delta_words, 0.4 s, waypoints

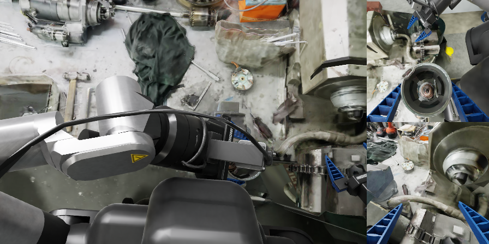R 422 761 60, -23 60 76, 95 -3 31, 101. L 113 582 34, 72 69 -12, -17 0 -99, 78. Camera 983, 0 98 19, 100 0 0

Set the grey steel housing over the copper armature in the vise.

L left 3 down 94 away 2 tipaway 0 close 41
